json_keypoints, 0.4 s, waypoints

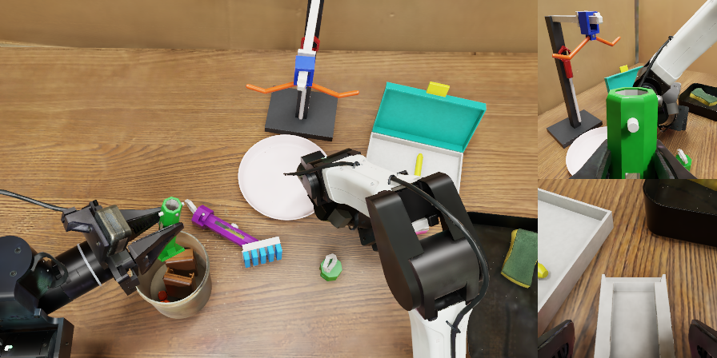R 348 -255 34, 13 -79 -60, -99 -17 1, 70. L 239 119 275, 56 -82 -4, -83 -56 -3, 24. Camera -2 -2 867, 46 -1 -89, 1 -100 1
{"right": {"points": [332.5, -160.5, 106.1, 392.5, -247.5, 33.5, 303.7, -262.5, 34.0]}, "left": {"points": [171.3, 218.1, 279.0, 220.8, 106.7, 274.0, 257.2, 131.5, 275.3]}}

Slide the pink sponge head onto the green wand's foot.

{"right": {"points": [332.9, -160.9, 90.9, 392.6, -248.1, 18.1, 302.8, -263.1, 19.4]}, "left": {"points": [170.9, 218.0, 279.0, 230.5, 113.4, 274.2, 247.0, 124.7, 274.8]}}
